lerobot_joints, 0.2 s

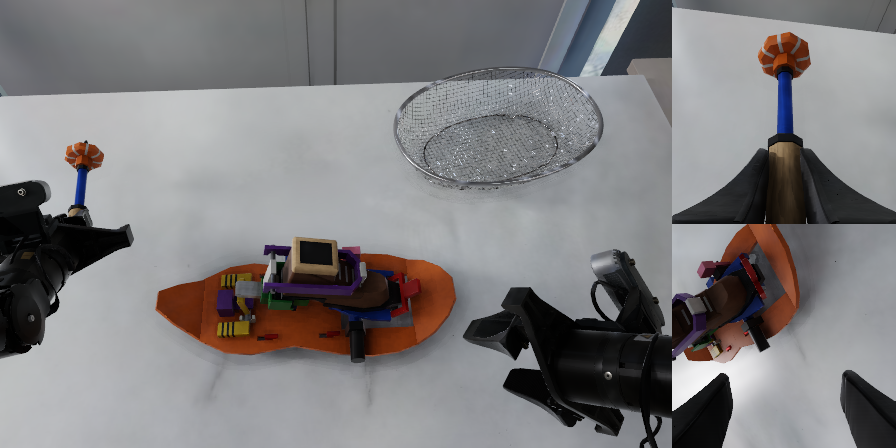R joints 4 75 -33 58 40 -3, 265 -166 143, 39 54 -74, -45 -59 -67, 65. L joints -6 112 -47 -14 -28 -1, 471 300 85, 84 10 -53, 15 -99 4, 20. Camera 83 -6 643, 56 -2 -83, -3 -100 0
{"right_j1.pos": 4.3, "right_j2.pos": 75.1, "right_j3.pos": -32.9, "right_j4.pos": 58.2, "right_j5.pos": 39.7, "right_j6.pos": -2.7, "right_grip.pos": 65, "left_j1.pos": -5.8, "left_j2.pos": 111.8, "left_j3.pos": -46.6, "left_j4.pos": -13.8, "left_j5.pos": -28.5, "left_j6.pos": -0.7, "left_grip.pos": 20}

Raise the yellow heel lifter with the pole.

{"right_j1.pos": -2.3, "right_j2.pos": 70.6, "right_j3.pos": -26.8, "right_j4.pos": 69.9, "right_j5.pos": 38.5, "right_j6.pos": -11.7, "right_grip.pos": 66, "left_j1.pos": -3.5, "left_j2.pos": 124.4, "left_j3.pos": -46.0, "left_j4.pos": -13.5, "left_j5.pos": -47.1, "left_j6.pos": -0.8, "left_grip.pos": 0}
